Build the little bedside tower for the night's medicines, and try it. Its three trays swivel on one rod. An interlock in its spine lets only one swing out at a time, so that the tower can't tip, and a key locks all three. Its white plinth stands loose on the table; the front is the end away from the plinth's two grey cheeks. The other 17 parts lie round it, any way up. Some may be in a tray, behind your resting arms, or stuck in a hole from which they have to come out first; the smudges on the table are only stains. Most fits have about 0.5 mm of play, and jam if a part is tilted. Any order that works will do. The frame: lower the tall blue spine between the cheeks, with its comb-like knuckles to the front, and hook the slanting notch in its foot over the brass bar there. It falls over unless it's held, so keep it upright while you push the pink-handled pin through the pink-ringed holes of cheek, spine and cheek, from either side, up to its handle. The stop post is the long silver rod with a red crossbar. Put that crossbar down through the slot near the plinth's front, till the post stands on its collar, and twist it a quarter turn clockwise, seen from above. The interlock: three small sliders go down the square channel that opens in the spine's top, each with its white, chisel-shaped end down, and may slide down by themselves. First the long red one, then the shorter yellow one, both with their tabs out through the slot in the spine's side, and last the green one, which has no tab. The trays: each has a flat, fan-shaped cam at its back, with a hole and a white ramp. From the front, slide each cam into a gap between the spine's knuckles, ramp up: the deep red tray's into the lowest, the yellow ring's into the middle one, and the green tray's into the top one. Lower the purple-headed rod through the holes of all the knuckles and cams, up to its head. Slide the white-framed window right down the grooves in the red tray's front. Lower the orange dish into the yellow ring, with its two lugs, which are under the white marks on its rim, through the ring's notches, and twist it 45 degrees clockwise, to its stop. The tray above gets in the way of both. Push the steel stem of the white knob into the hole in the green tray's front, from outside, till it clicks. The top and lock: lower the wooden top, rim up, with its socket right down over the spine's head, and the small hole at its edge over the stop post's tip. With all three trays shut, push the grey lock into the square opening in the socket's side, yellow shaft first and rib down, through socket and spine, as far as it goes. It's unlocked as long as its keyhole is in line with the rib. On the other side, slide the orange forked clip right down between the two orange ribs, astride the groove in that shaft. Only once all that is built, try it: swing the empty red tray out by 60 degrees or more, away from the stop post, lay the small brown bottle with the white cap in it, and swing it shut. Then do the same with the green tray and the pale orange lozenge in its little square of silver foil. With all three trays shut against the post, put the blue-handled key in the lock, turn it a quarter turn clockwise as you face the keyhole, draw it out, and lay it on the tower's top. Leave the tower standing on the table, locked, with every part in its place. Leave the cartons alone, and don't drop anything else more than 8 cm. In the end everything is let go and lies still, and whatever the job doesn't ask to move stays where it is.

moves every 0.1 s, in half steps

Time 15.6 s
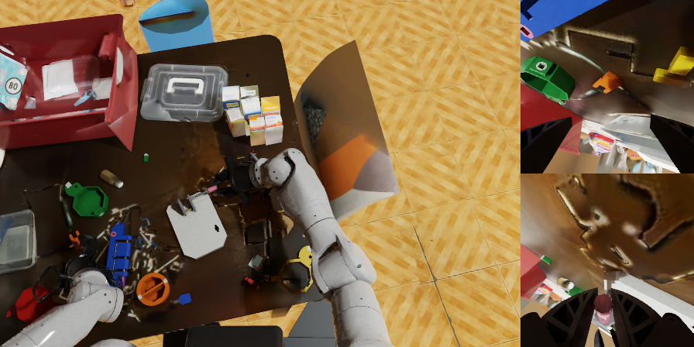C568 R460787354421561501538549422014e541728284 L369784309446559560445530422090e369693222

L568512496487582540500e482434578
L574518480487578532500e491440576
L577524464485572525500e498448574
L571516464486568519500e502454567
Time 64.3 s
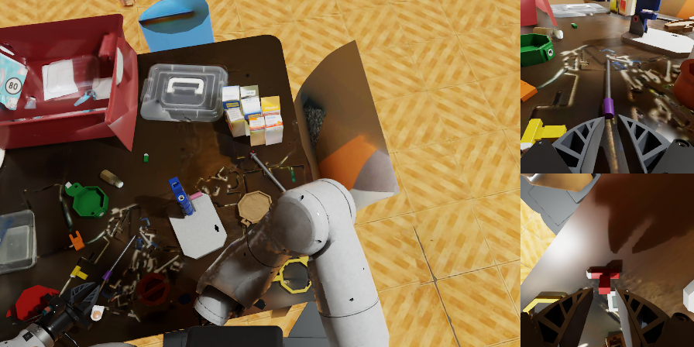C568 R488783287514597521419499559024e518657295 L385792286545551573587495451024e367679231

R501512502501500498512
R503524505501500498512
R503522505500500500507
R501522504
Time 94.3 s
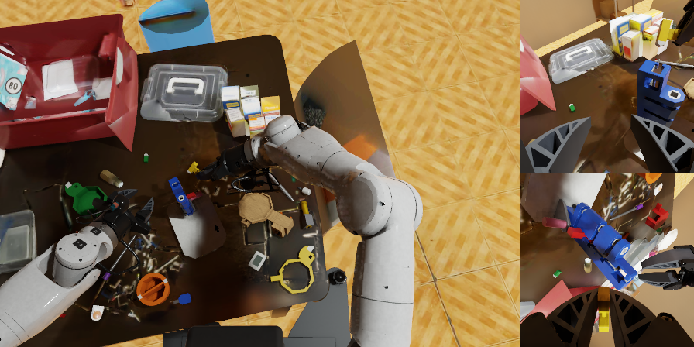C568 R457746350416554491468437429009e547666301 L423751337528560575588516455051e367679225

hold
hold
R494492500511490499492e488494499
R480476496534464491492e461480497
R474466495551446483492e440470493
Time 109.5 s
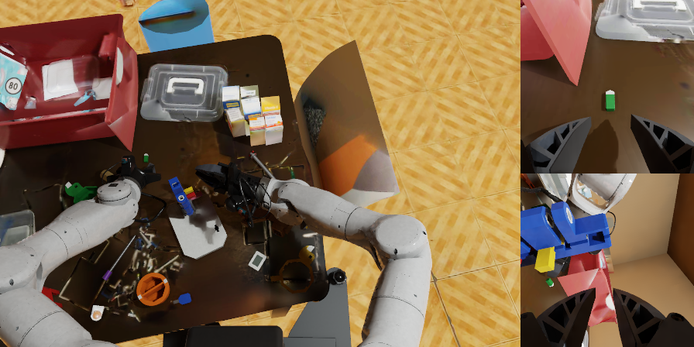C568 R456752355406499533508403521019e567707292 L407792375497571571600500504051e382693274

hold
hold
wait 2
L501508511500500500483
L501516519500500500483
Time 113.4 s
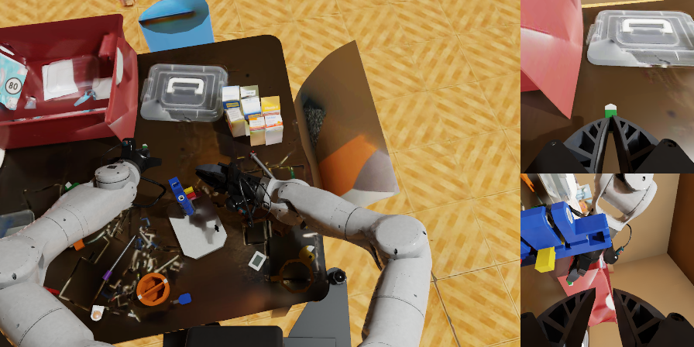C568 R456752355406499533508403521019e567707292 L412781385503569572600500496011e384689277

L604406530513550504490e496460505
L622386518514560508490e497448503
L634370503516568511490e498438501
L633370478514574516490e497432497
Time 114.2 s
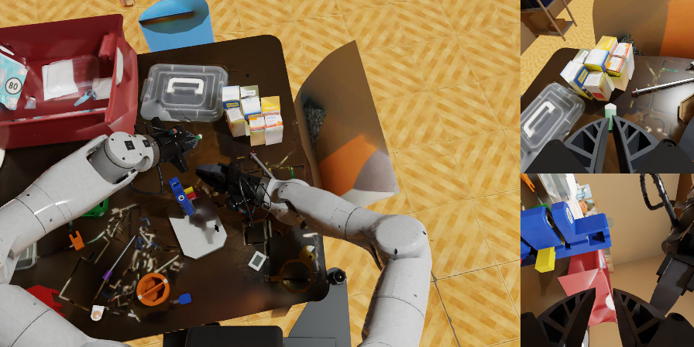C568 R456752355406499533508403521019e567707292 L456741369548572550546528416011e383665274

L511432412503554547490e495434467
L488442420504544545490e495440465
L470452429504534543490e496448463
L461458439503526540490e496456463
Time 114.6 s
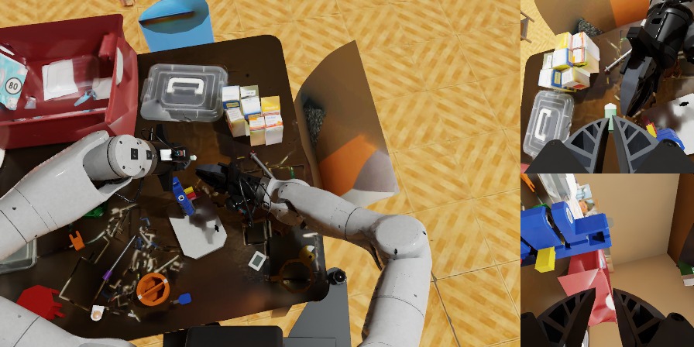C568 R456752355406499533508403521019e567707292 L453732352535586537508537407011e382654268

L463464456503518532490e498466470
L469472470502510523490e498476477
L480484482500504515490e499488487
L493492494500502506490e500496494
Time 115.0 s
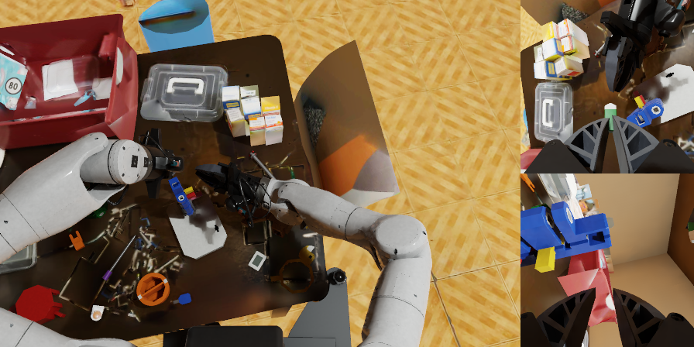C568 R456752355406499533508403521019e567707292 L447727347524590536496538408011e382649264

hold
hold
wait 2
L499506498501504504490e503498503
L498520493503512520490e517484513
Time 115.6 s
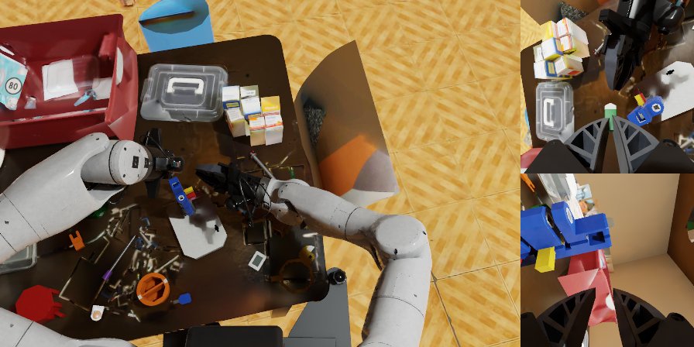C568 R456752355406499533508403521019e567707292 L447728347521591536492539408011e383648265

L498538485506524539490e537468529
L497546482507534554490e557454541
L493548481509542565490e576446547
L488542484511550570490e590444548
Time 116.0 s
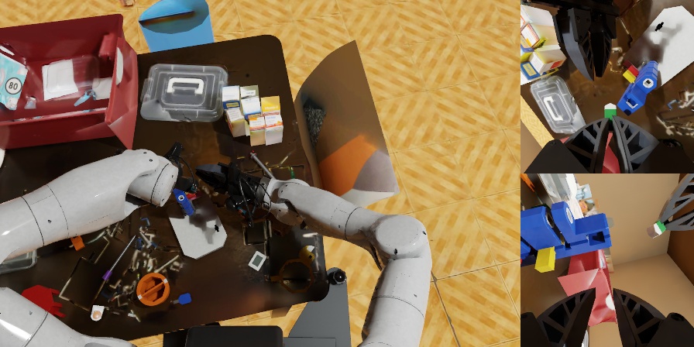C568 R456752355406499533508403521019e567707292 L445736344494591541455534418011e395640272

L487534488513554572490e600446543
L487524494514552568490e604454538
L495514496512552562490e601462531
L499508498508546552490e590472521
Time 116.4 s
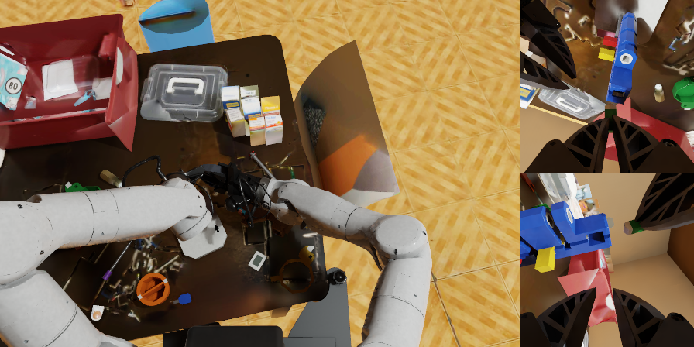C568 R456752355406499533508403521019e567707292 L443740344473578556417511445011e413631279

L501504498507534540490e571480514
L501502496504520524490e546490507
L499502496501508511490e518496501
hold
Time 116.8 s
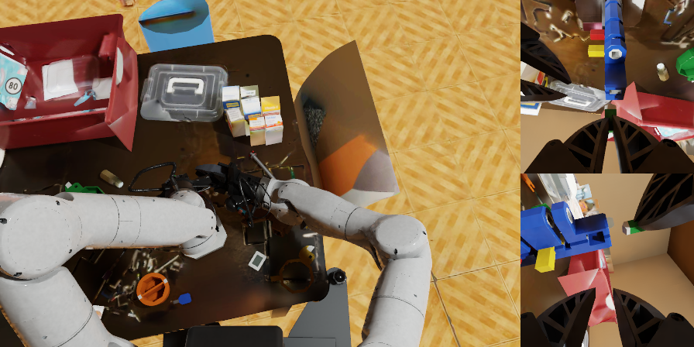C568 R456752355406499533508403521019e567707292 L444740344469572562410500456011e422629281

hold
L499502498
L499502498
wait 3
L496506499495504496507
L492510498491508495500
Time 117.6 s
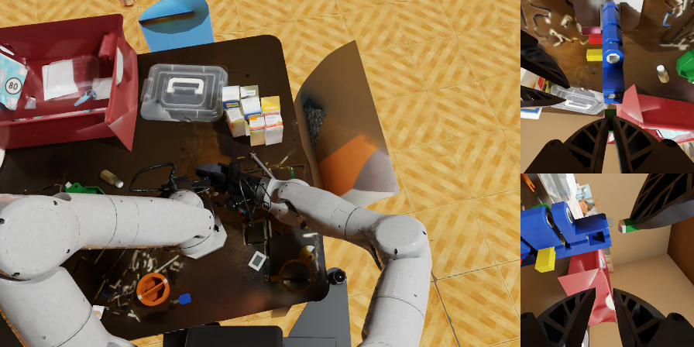C568 R456752355406499533508403521019e567707292 L443742343471574561409499458012e421629281

L492504500495506496500
L498502501
L500506500
L500510500
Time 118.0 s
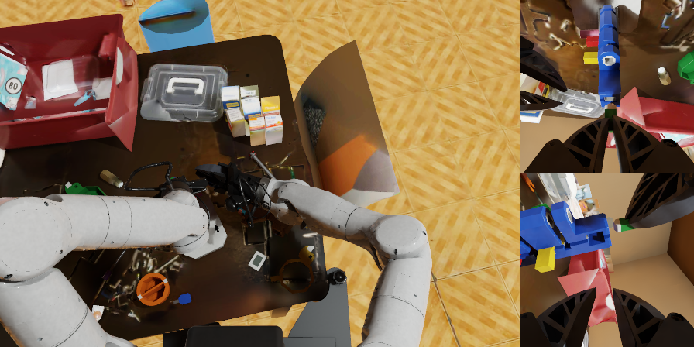C568 R456752355406499533508403521019e567707292 L442743343473575560408499460012e419629280

L500510500
L502508501
L501506502
L501504502
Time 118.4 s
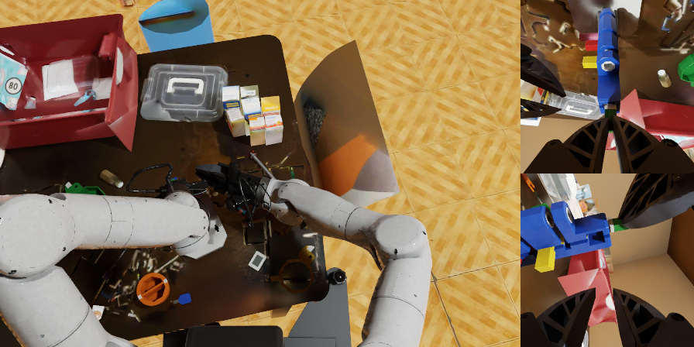C568 R456752355406499533508403521019e567707292 L442744343473575560408499460012e419630281

L501504502
L501506502
L501504502
L501504502
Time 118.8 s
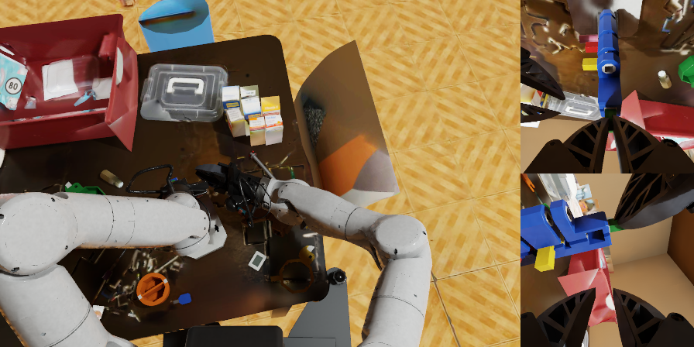C568 R456752355406499533508403521019e567707292 L442746343473575560408499460012e419631282

L501506502
L501508502
L501506502
L501506502
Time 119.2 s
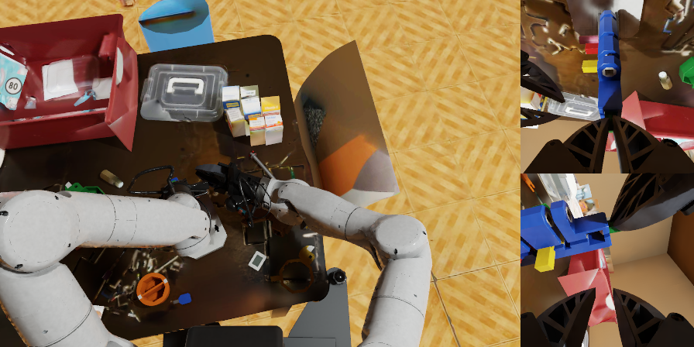C568 R456752355406499533508403521019e567707292 L442747343473575560408499460012e420632283

L499508502
L499506502
hold
hold
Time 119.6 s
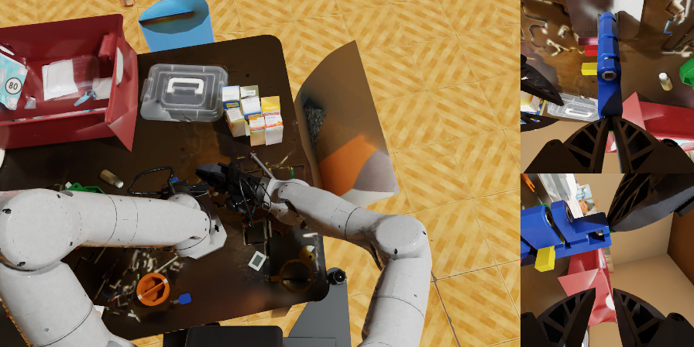C568 R456752355406499533508403521019e567707292 L442748343473575560408499460012e420632283

hold
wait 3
L500498500500500500514
L500498500500500500509
hold
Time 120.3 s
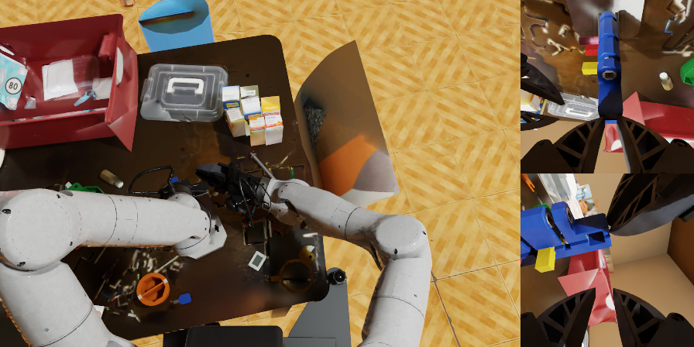C568 R456752355406499533508403521019e567707292 L442748343473575560408499460022e420632283

hold
hold
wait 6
L508482486e501486488
L520450460e503460461
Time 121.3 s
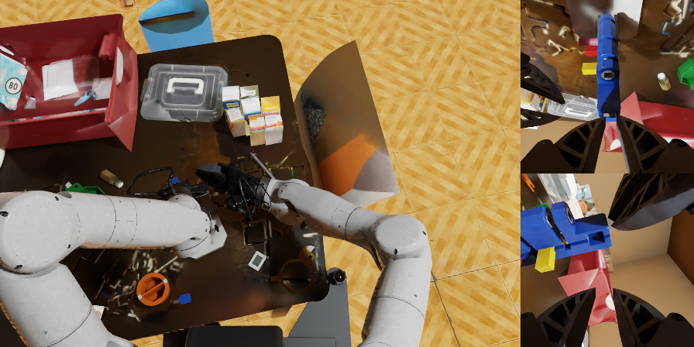C568 R456752355406499533508403521019e567707292 L443745340473575560409499459021e420631282

L523440457e505454454
L514464481e504474472
L505488497
hold
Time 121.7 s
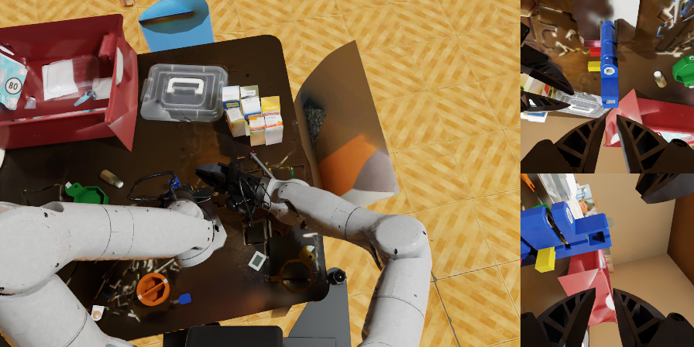C568 R456752355406499533508403521019e567707292 L445739336473575560408499460021e420626276

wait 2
L494502500501498498500e494502500
L479508502496492493500e474506495
L457518504492482483500e447514489
L438526507489474474500e424522483
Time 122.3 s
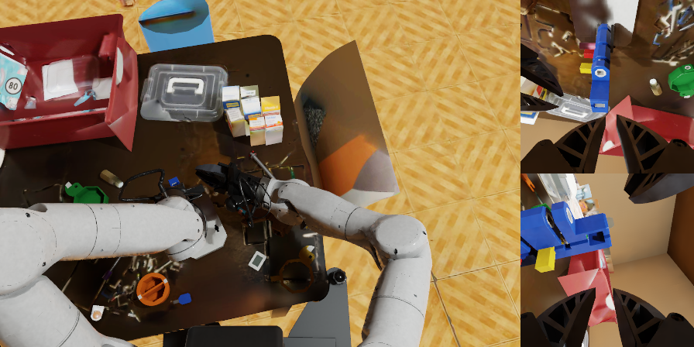C568 R456752355406499533508403521019e567707292 L440742336475580555412505453021e413628275

L425540501484468468500e406532473
L419552494484464462500e395546466
L422566480482462453500e390558456
L429578465479460448500e392568449
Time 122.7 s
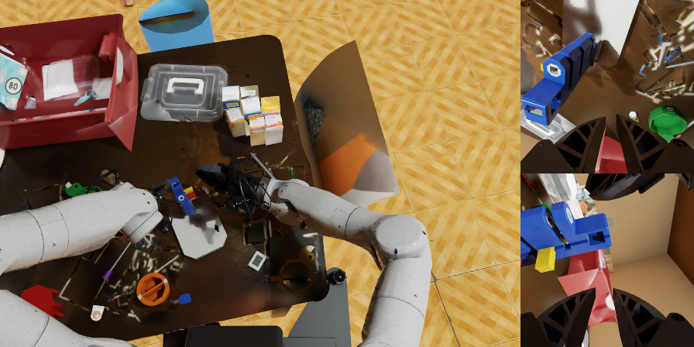C568 R456752355406499533508403521019e567707292 L425754333489592538430520432021e393637268

L444582457482458447500e400576442
L458584449484460448500e411582439
L476580445484464448500e426582437
L489572449486466452500e442578442
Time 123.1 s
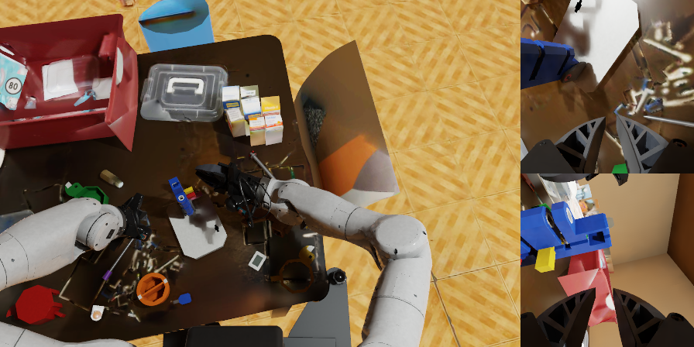C568 R456752355406499533508403521019e567707292 L419770323516595527460531414021e377652256

L499558458491472460500e458568451
L505544466494480469500e472554461
L503526482497486482500e484534477
L500512494498494493500e494514490
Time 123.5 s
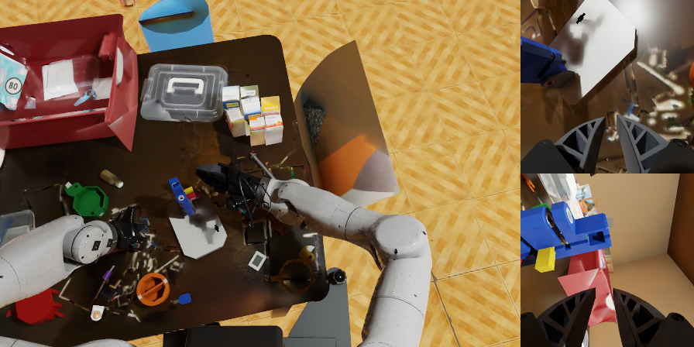C568 R456752355406499533508403521019e567707292 L420778317530592526477533409021e371662249

L498504499
hold
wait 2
R502500507498504501500e501504498
R510504524490514506500e505514491
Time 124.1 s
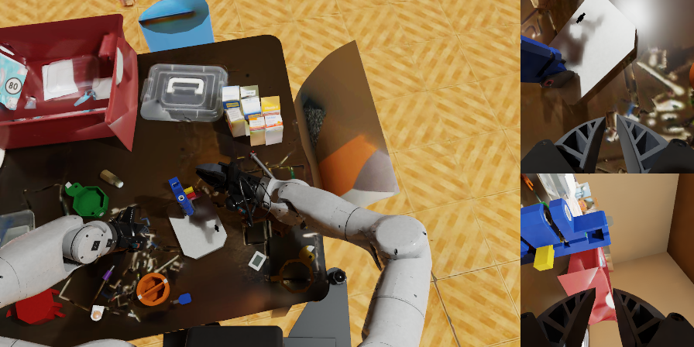C568 R457753357407499536510403523019e568708291 L420778317530592526477533409021e371662249

R525512543476528510500e512528480
R544524556463538512500e519540470
R565538564453544518500e524548461
R584556563444548522500e524554453
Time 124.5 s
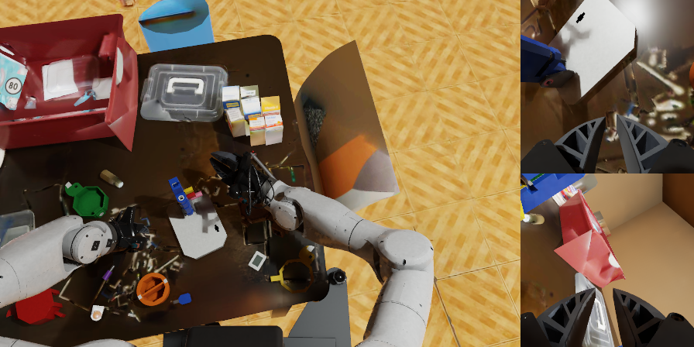C568 R467760369420505560528415545019e571716285 L420778317530592526477533409021e371662249

R600578549434550521500e528554446
R612590532429548523500e532550438
R614594509428544527500e531546436
R609590489429538530500e531540434
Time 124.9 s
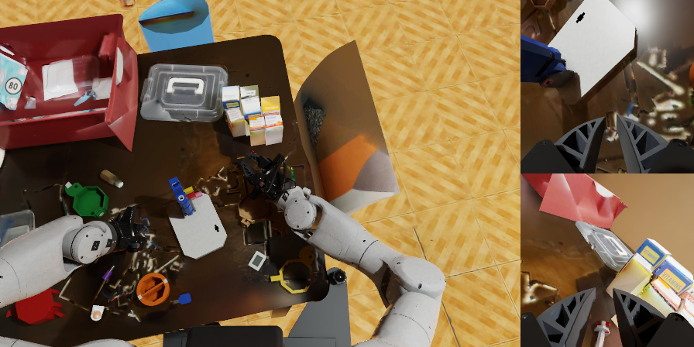C568 R490779373440530574559454566019e577726273 L420778317530592526477533409021e371662249

R597578473437532532500e528532437
R582562467445526532500e527524443
R564546464455520527500e522518452
R547526472469514522500e517512463
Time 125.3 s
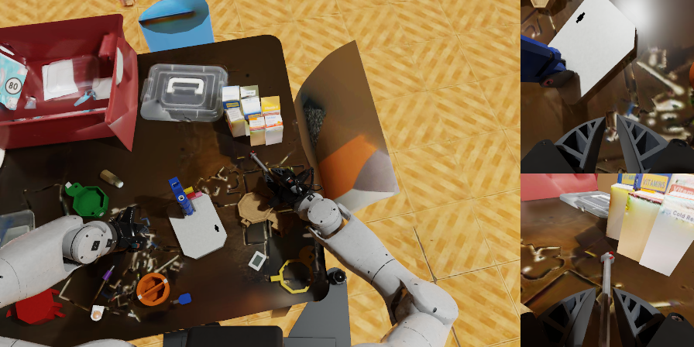C568 R505792367445546570576493565019e582730263 L420778317530592526477533409021e371662249

R526512482484508514500e510506478
R512504495493504504500e503502490
hold
hold
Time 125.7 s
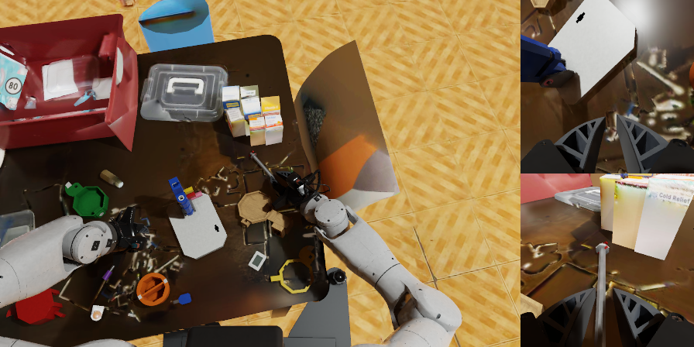C568 R507793365445548569578499563019e583731260 L420778317530592526477533409021e371662249

R496500499
R496500499
hold
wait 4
R492506506500500500505
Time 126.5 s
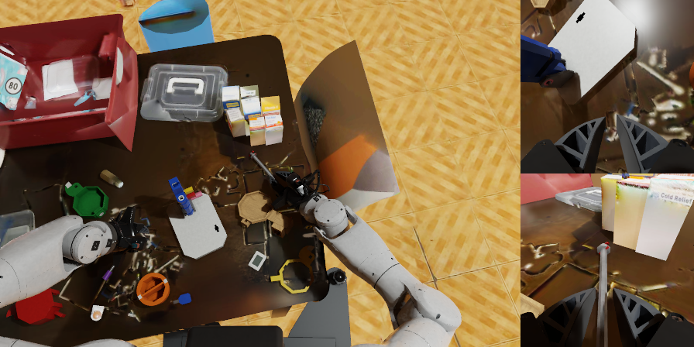C568 R507793365445548568578500563020e582731260 L420778317530592526477533409021e371662249

R485510515500498500505
R481512522
R489508516
R488508513
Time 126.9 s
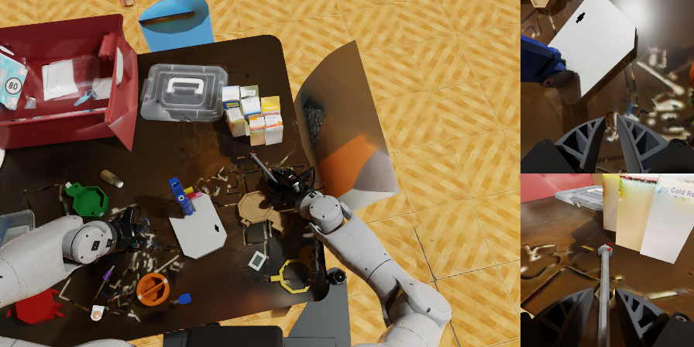C568 R504795368444548568577500563023e578732263 L420778317530592526477533409021e371662249

R487510517
R487508515
R487510515
R484512518
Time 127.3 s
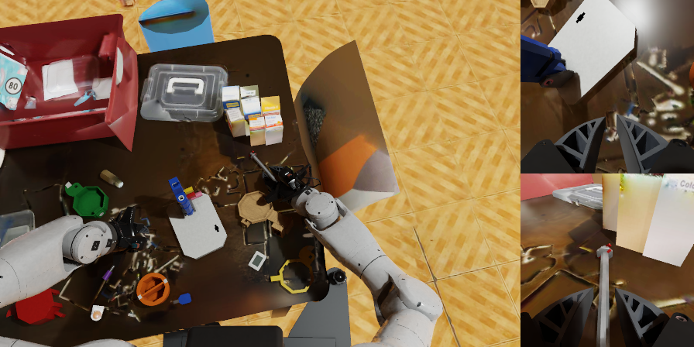C568 R501797371444548568577500563023e575733266 L420778317530592526477533409021e371662249

R487508515
R493504509
R496502505
R497502503502500501476
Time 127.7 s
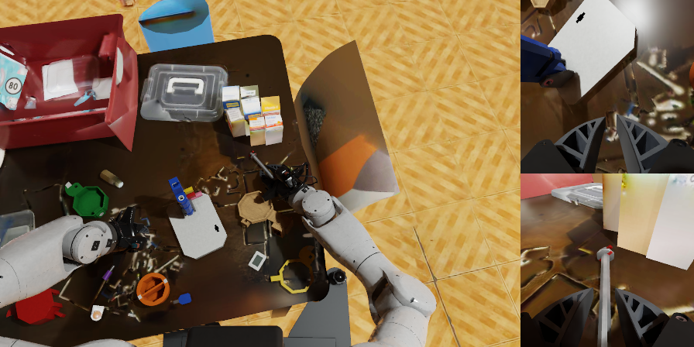C568 R500798373444547568577500563017e572734267 L420778317530592526477533409021e371662249

R499500504502500501476
R500502500500500500489
R500502500500500500491
R502502501500500500491
R502502501500500500491
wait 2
R502492501
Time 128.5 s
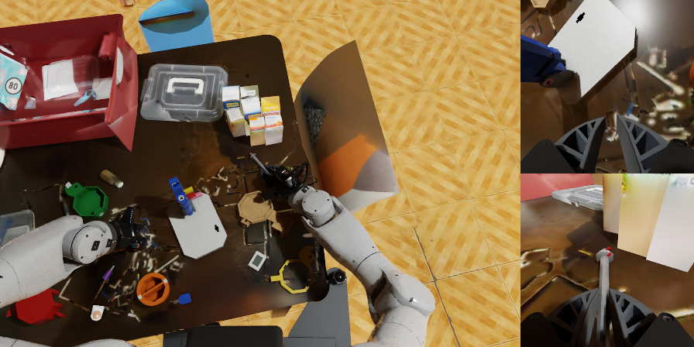C568 R499798373444547568577500564010e572734267 L420778317530592526477533409021e371662249

R502482501
R502470501
R501466502
R501464504
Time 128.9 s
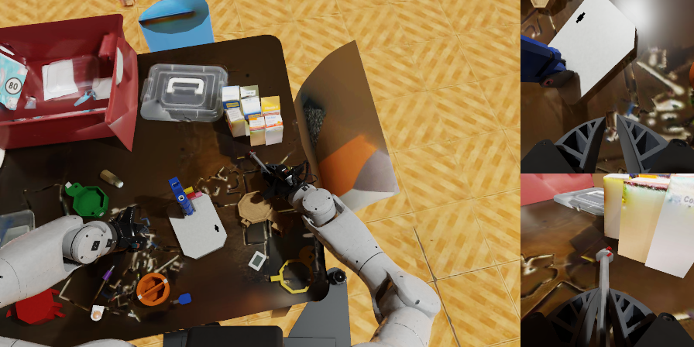C568 R499794373444547568577500564010e574733267 L420778317530592526477533409021e371662249

R501464504
R501462504
R501464502
R501464504
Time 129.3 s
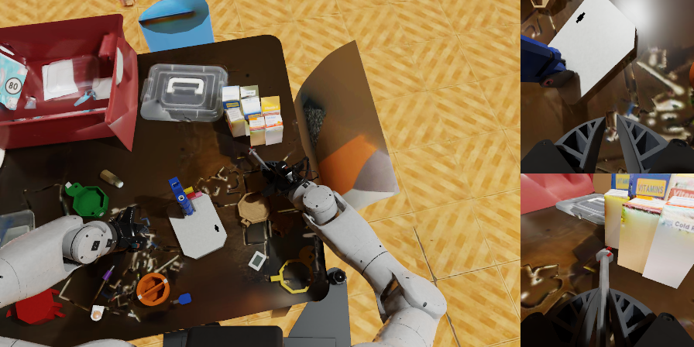C568 R499788373444547568577500564010e577731266 L420778317530592526477533409021e371662249

R503470505
R503480505
R503490503
R501494502
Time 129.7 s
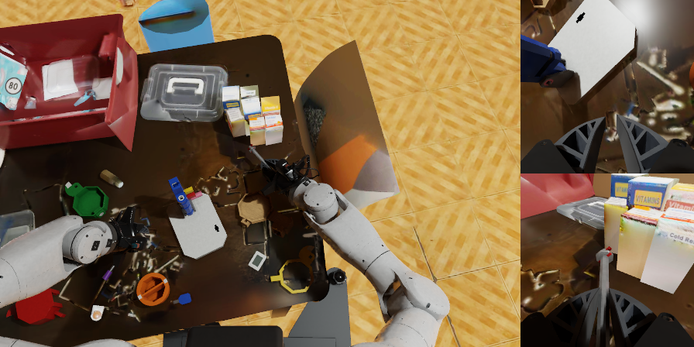C568 R499785373444547568577500564010e578731266 L420778317530592526477533409021e371662249

R501494502
R501494502
R501496502
R501496502
R501496502
R501496502
R501496502
R501496502
R501496502
R501496502
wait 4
R498496501503498497491e501496504
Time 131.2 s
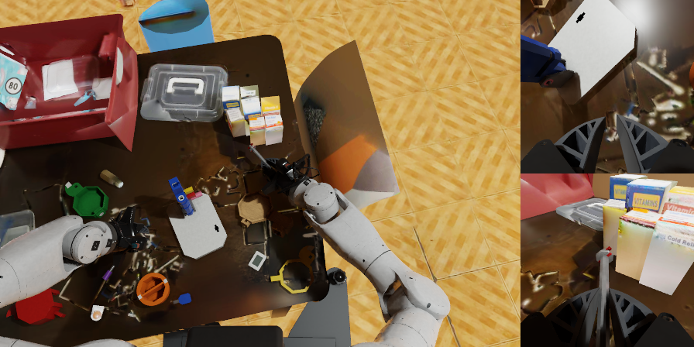C568 R500784373444547568577500564010e578730267 L420778317530592526477533409021e371662249

R490484507513492489491e503490511
R476470512529482479491e502480521
R465456515540476470491e503470532
R455446512550468462491e506460539
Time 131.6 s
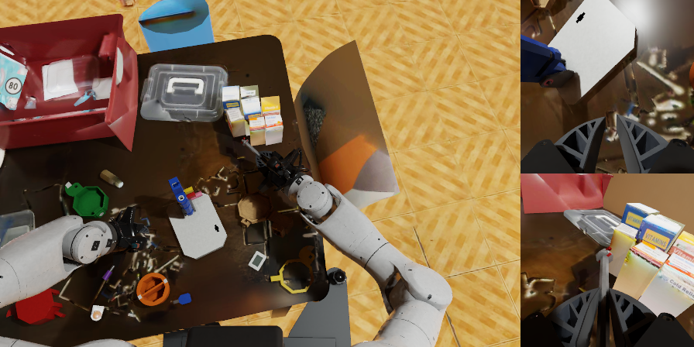C568 R495776377442540571566471570010e579725272 L420778317530592526477533409021e371662249

R445438503557460460491e507452541
R443440488560456457491e509444542
R444446472563450455491e511438541
R448460456560446457491e512434537
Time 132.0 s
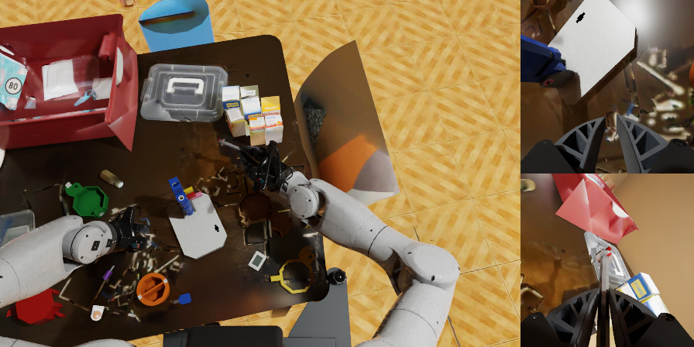C568 R483763374429528565526425561010e581714280 L420778317530592526477533409021e371662249

R462480443556444458491e512434532
R475498433549444460491e511436526
R493512429540448461491e513438520
R507522431531454465491e513444514
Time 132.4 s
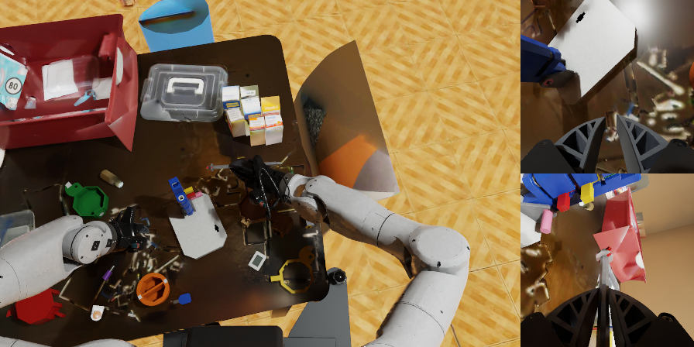C568 R478762360416531544483407533010e583702285 L420778317530592526477533409021e371662249

R516526442523462471491e510454509
R519526455515472477491e507466506
R514518473508484488491e503480503
R506508487502492494491e502492501
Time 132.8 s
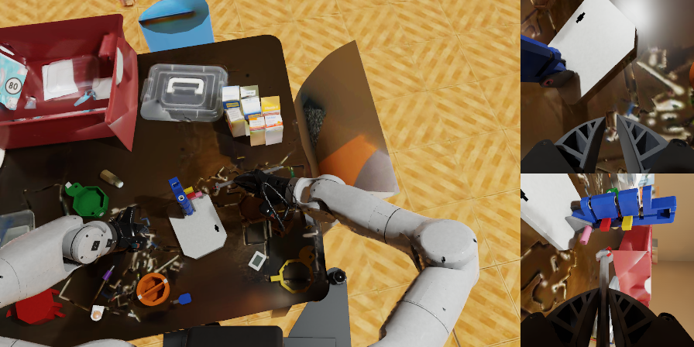C568 R481765353413538532467408520010e584695286 L420778317530592526477533409021e371662249

R502506494
hold
hold
hold
R493502494502496499491e498500501
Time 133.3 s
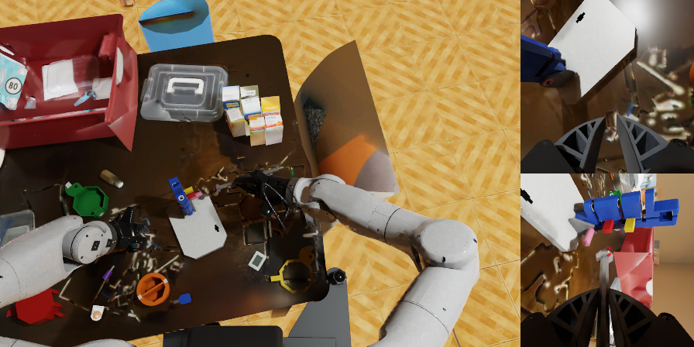C568 R481766352413539531466408519010e584695287 L420778317530592526477533409021e371662249

R475502478509486492491e488492511
R449502459516472482491e475482522
R430504439525458472491e462472531
R425508427534448468491e452462538
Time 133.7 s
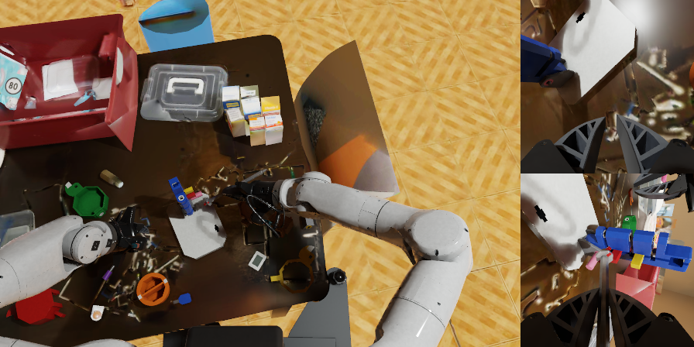C568 R471766343415549518450414496010e579690291 L420778317530592526477533409021e371662249

R431514420540442461491e443452540
R447520425546440457491e438444536
R461520433552438457491e432438533
R479524448556438456491e430434526
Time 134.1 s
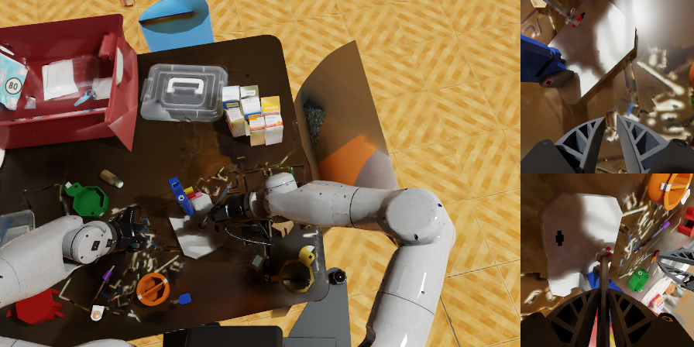C568 R461770330429570505440443444010e566679298 L420778317530592526477533409021e371662249

R491522464556440456491e430434520
R502516480555446460491e434436512
R507510490549452466491e440442506
R511506497541460472491e450452500
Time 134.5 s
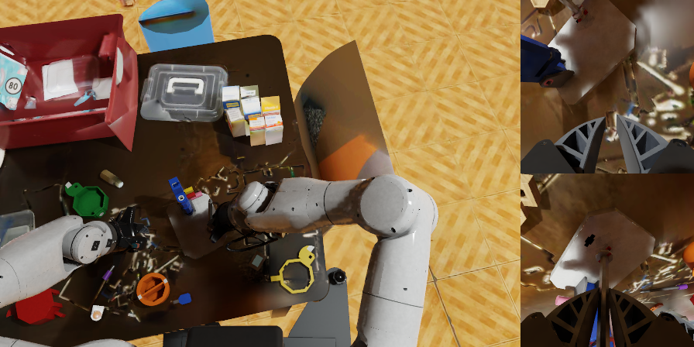C568 R462773327447584512457486411010e554667300 L420778317530592526477533409021e371662249

R510504503531470480491e463464500
R506502502518482487491e475480499
R504502501508494494491e490492499
hold
